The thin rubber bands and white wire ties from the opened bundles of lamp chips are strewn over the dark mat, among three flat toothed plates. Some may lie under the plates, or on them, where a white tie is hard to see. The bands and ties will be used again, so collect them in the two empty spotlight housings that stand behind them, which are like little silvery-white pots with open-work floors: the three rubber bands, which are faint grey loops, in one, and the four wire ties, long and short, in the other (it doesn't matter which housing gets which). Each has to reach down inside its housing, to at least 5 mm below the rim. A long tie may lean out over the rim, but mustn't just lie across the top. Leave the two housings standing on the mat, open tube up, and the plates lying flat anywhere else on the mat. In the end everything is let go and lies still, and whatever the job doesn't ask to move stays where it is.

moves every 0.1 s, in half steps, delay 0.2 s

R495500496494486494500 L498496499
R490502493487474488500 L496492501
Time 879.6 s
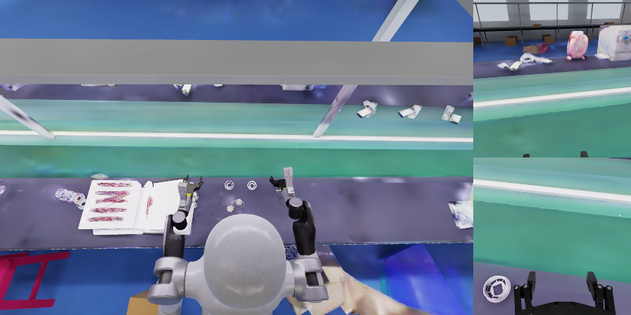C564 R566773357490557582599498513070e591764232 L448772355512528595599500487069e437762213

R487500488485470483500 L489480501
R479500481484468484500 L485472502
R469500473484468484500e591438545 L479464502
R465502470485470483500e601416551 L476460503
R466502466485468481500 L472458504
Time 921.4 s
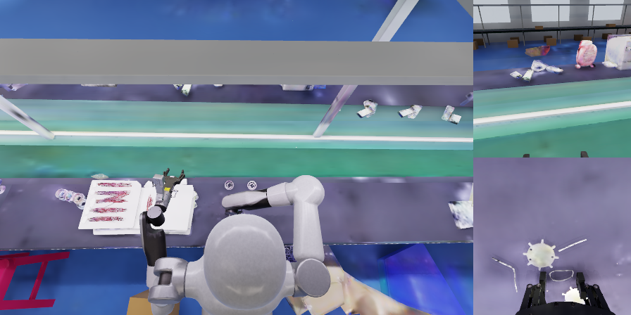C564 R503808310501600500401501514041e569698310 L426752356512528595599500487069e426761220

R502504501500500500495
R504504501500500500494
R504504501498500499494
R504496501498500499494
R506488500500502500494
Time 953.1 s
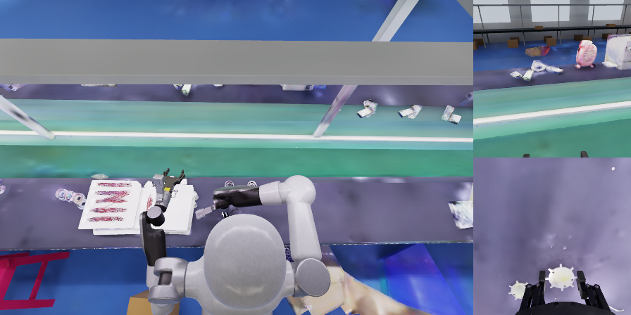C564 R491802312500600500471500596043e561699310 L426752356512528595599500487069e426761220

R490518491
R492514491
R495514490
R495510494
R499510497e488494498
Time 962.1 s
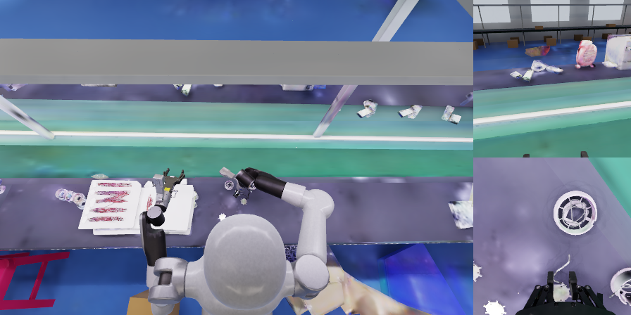C564 R510801339489599501565507576021e585716304 L426752356512528595599500487069e426761220

R555488532505454512500e530422499
R560490536505454510500e524428497
R561492538506460508500
R553494538505464510500
R546498533505466510500
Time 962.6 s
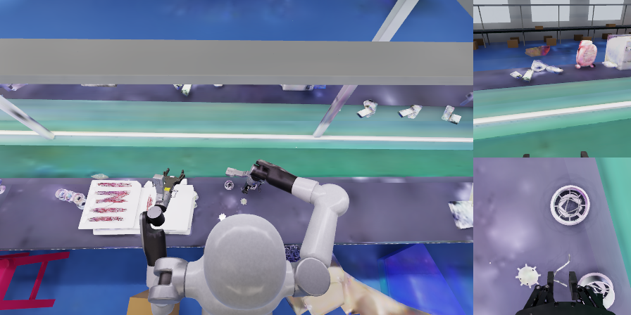C564 R520798346476597498529509595021e592701304 L426752356512528595599500487069e426761220

R544500528506472508500
R529500520503480505500
R524502516503480505500
R518504516502478507500
R519506512503480505500
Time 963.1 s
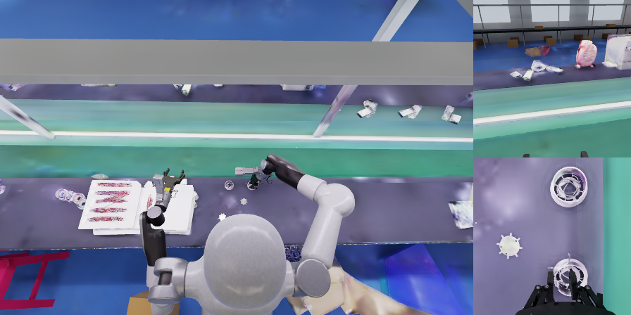C564 R529798352468595494501507600021e595697303 L426752356512528595599500487069e426761220

R514506509501486503500
R509508505501484504500
R507512504502478507500
R510514503502476507500
R506514502504470508500
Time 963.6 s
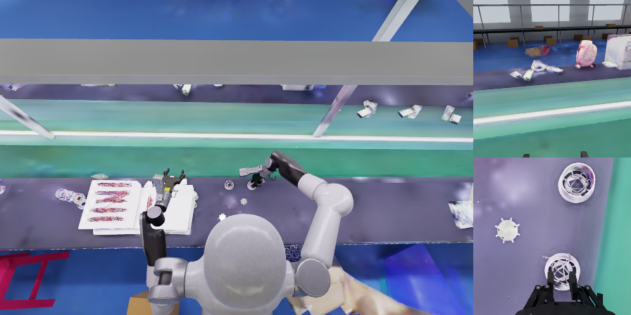C564 R532799354464593490483504599021e594698304 L426752356512528595599500487069e426761220

R504512501503466509500
R502508501501480504500
R501506503
hold
hold
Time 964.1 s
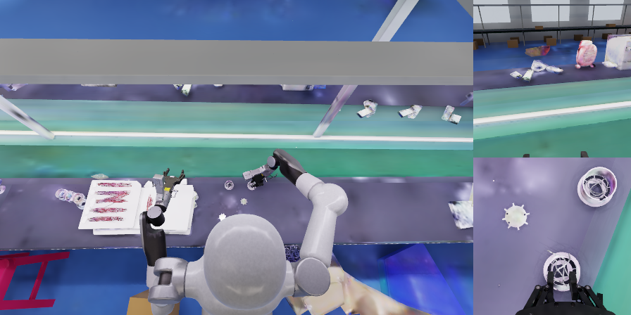C564 R533801355461591484463500593021e591702305 L426752356512528595599500487069e426761220

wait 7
R500504500
R500506500
R501504498500500500514
R500500500500500500510
R500500500502500501507
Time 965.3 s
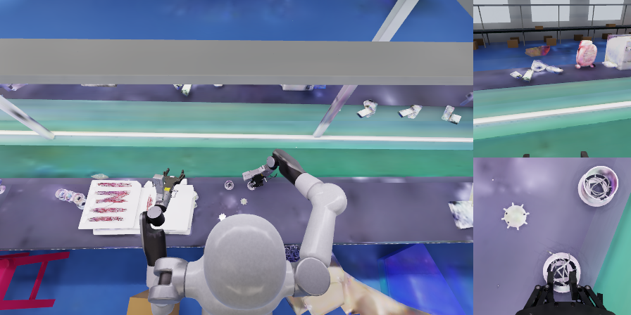C564 R533802355461591484462501593021e591702305 L426752356512528595599500487069e426761220

hold
hold
hold
R499480502
R500460500
